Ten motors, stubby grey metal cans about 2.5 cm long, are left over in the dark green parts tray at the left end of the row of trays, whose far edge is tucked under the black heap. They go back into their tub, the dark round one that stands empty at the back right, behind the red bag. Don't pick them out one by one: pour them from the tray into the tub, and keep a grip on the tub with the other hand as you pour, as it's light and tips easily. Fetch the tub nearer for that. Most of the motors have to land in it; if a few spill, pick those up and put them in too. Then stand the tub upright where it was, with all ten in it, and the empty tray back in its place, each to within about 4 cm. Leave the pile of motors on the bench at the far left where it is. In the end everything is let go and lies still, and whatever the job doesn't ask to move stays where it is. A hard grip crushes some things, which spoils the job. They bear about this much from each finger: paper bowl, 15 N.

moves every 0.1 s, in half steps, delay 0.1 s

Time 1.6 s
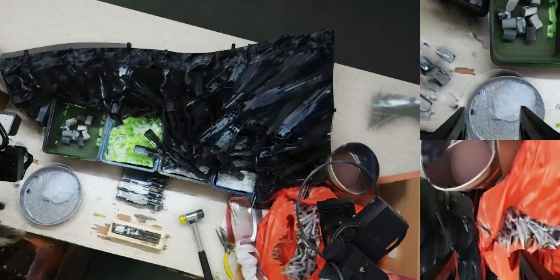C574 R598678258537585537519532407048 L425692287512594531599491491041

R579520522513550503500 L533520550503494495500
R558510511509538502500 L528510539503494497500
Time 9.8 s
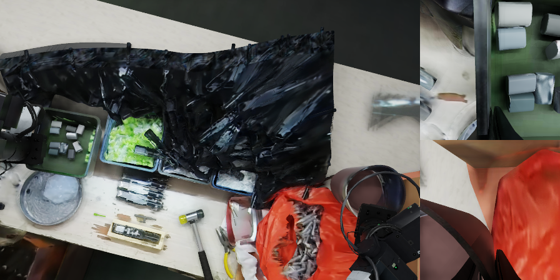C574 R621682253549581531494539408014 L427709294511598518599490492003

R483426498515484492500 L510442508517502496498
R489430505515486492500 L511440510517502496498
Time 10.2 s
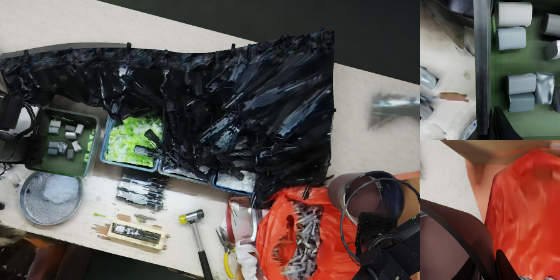C574 R619680250547582532498538407014 L427708294511598519599491492003

R497436513519494491500 L513444509517502494498
R497434515519494491500 L510454506513502495498
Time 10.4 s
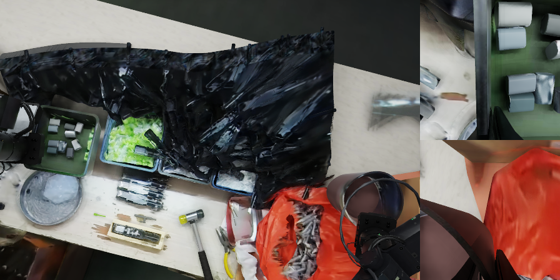C574 R619680249547582532499537407014 L427705295511597522599490491003

R499434515519494491500 L507476502505502497498
R500432516518494489500 L506496499
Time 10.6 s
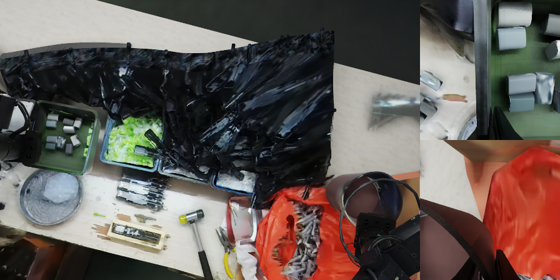C574 R618680249546582533499538407014 L428701296513596527599490491003

R501438514516496490500 L504504499
R503454512512498491500 L504504499
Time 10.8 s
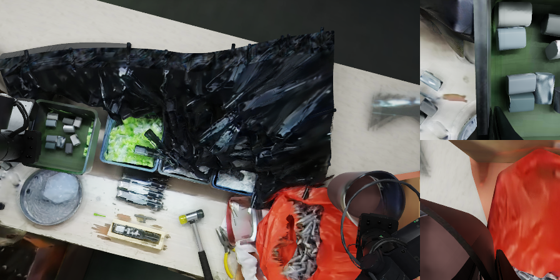C574 R618677250547580536501540409014 L428700296513595527599489490003

R504474509507498496500 L502504500
R503490505 L502504500
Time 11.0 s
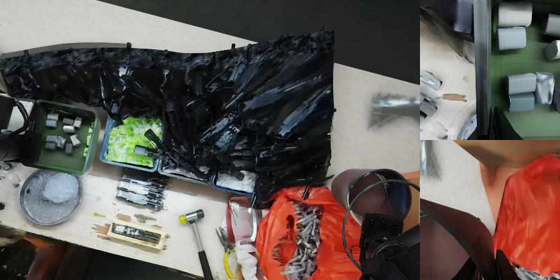C574 R618673251549578539502543410014 L428700296513595527599490490003

R503498503 L502504501
R502506500 L502504501
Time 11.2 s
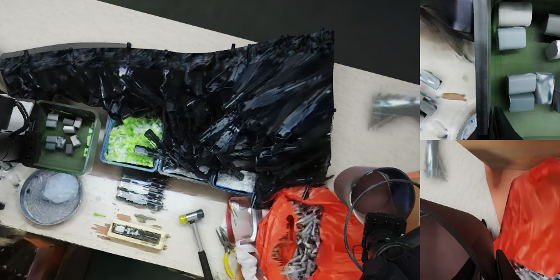C574 R618671251549577541503545411014 L428700295513595527599489490003

R502508500 L502504501
R502508500 L500502502
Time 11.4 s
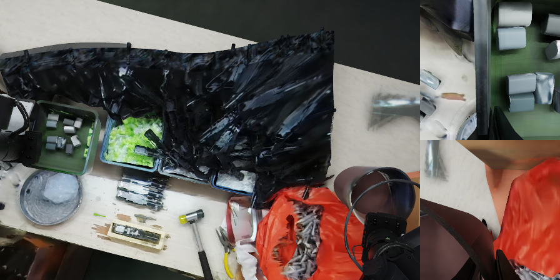C574 R618671251549577541503545411014 L428700295513596526599489490003

R502508500 L500502502
R502510500 L501502504
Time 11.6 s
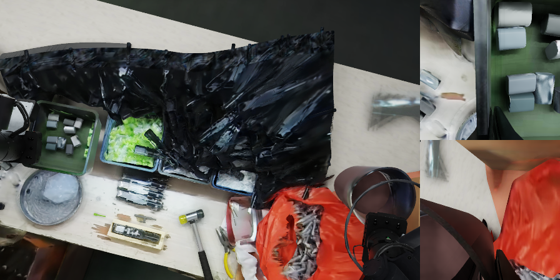C574 R618671251549577541503545411014 L428700295513596526599489490003

R502510500 L501502504
R502512500 L501502504
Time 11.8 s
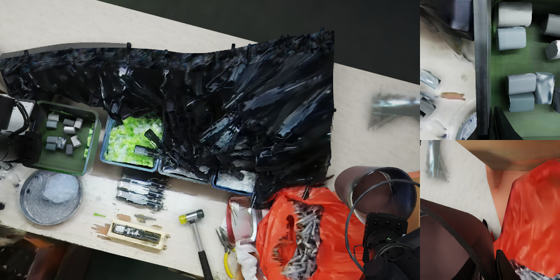C574 R618671251549577541503545411014 L428700295514596526599489490003

R500512500 L500506502
R500512500 L500506502
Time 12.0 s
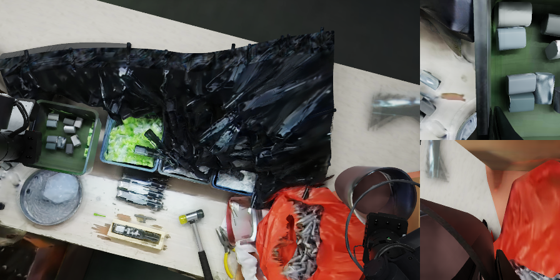C574 R619671251549577541503545411014 L428700295514595527599489490003

R500512500 L500506500
R500510500
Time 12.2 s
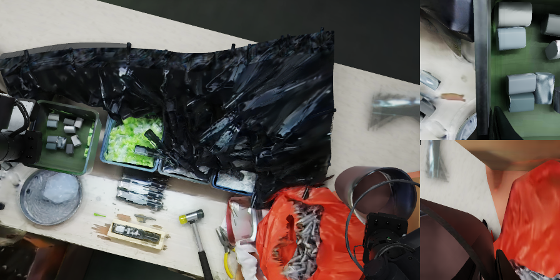C574 R619671251549577541503545411014 L428701295513596526599489490003

R500510500
R500510500
